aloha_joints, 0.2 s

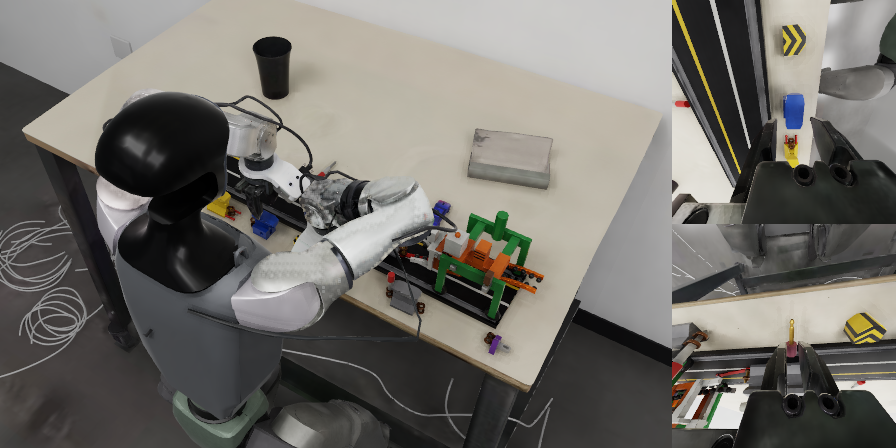R joints -95 -37 106 -13 -12 4 55, 273 -41 33, 24 -2 -97, 7 100 0, 11. L joints -87 53 -83 -17 -27 70 -63, 263 113 66, 0 1 -100, -100 -2 0, 37. Camera -354 -464 923, 56 39 -73, 57 -82 0
[-1.513, 0.921, -1.446, -0.299, -0.468, 1.220, -1.099, 0.43, -1.660, -0.642, 1.849, -0.227, -0.214, 0.065, 0.968, 0.13]

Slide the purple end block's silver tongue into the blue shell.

[-1.512, 0.917, -1.441, -0.295, -0.473, 1.225, -1.098, 0.43, -1.698, -0.661, 1.886, -0.239, -0.342, -0.100, 0.888, 0.00]
